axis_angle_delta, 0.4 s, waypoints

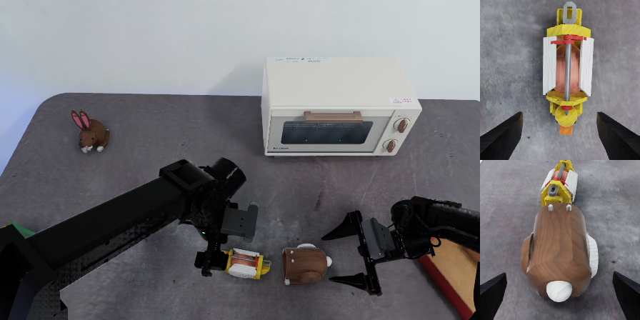R 274 -204 54, 1 87 -50, 100 -1 0, 87. L 289 19 82, -1 -22 -97, -98 19 -3, 63. Camera 3 -5 739, 62 -1 -79, -1 -100 1

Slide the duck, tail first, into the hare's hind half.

right rotation: 0.03 0.80 -0.60 0.1; gripper: 8.7
left position: -0.1 1.4 -0.8; rotation: 0.88 0.25 -0.40 3.6; gripper: 6.2
